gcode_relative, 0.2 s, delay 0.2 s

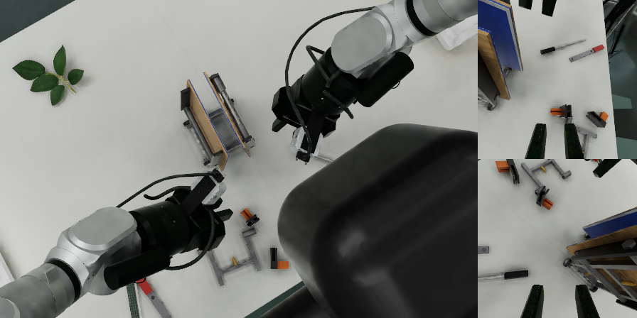R 290 -116 129, -4 57 -82, 77 54 34, 30. L 237 69 124, -13 -71 -70, -96 -10 28, 17. Camera 156 80 1167, 13 -9 -99, -56 -83 0

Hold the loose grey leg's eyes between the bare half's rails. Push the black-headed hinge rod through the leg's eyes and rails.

T1 G91 G1 X-0.3 Y-1.2 Z-1.8 A-2.2 B-1.8 C4.3 S30.0
T2 G91 G1 X-9.8 Y-1.0 Z-1.7 A2.3 B2.1 C1.3 S16.0
